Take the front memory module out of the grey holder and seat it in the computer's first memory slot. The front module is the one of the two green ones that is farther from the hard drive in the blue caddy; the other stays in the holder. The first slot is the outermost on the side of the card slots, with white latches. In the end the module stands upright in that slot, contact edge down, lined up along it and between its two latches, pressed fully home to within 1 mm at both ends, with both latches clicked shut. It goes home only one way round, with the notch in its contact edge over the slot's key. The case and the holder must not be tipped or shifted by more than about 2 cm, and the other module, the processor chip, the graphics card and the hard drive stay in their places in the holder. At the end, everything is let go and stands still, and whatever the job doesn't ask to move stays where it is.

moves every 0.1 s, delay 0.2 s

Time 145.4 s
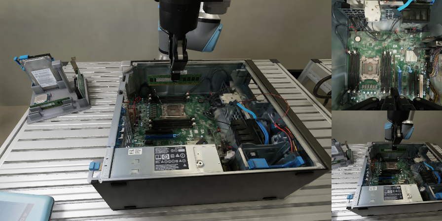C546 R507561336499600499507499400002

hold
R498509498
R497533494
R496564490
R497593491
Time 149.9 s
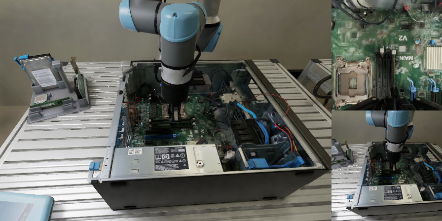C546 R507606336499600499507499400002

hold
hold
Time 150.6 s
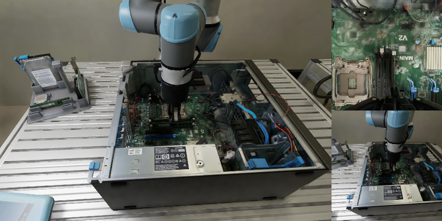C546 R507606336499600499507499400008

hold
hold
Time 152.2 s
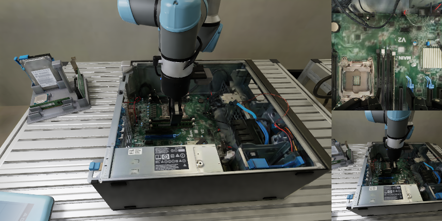C546 R507601336499600500507500400052

R492475499500500500513
R491475499
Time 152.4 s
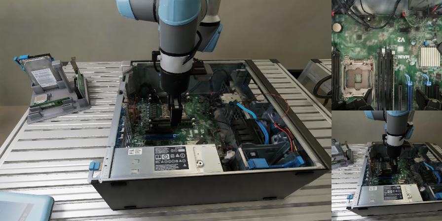C546 R507598336499600499507499400079

R489476499
R488476499
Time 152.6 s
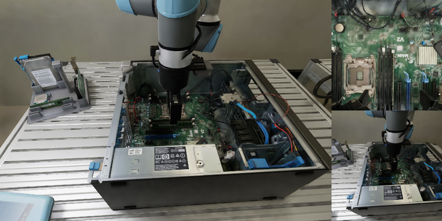C546 R506595336499600499507499400086

R488476499
R489480499
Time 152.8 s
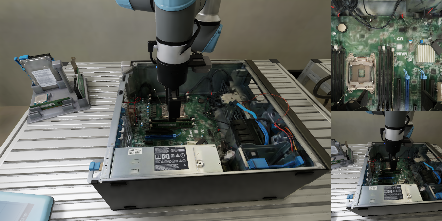C546 R505592336499600499507499400087

R492485499
R495491499
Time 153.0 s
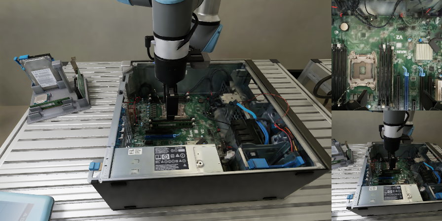C546 R504589336499600500507500400087

R497494499
R498497499
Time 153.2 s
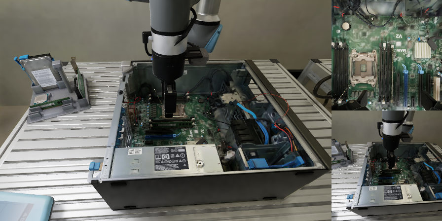C546 R503588336499600500507500400087

R499498499
hold
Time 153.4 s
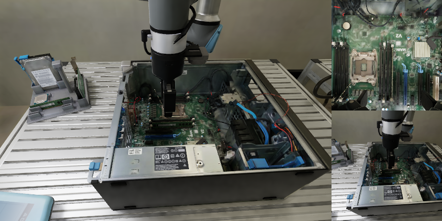C546 R502587336499600500507500400087

hold
hold
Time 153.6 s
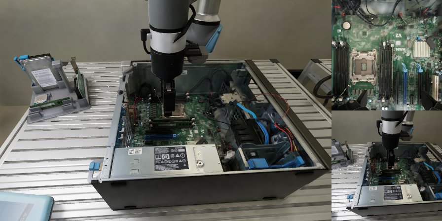C546 R502586336499600499507499400087

hold
hold
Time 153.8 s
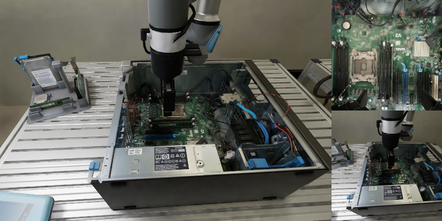C546 R502586336499600499507499400087

hold
hold
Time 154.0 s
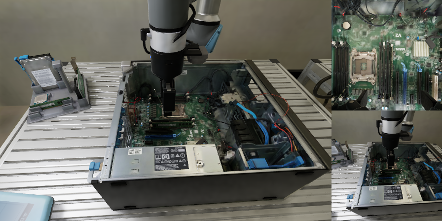C546 R502586336499600499507499400087

hold
hold
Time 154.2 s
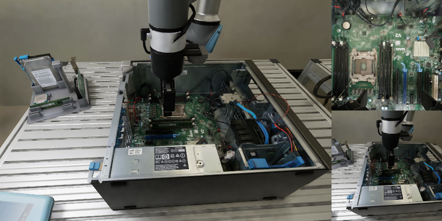C546 R502586336499600499507499400087

hold
hold
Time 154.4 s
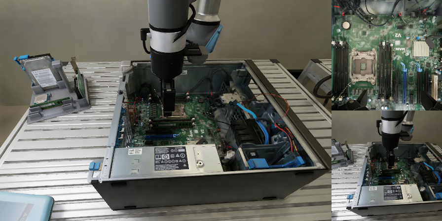C546 R502586336499600499507499400087

hold
hold
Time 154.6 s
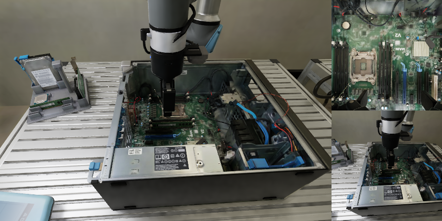C546 R502586336499600499507499400087

hold
hold
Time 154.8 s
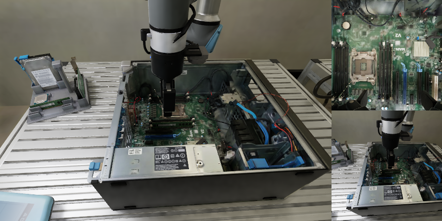C546 R502586336499600499507499400087

done
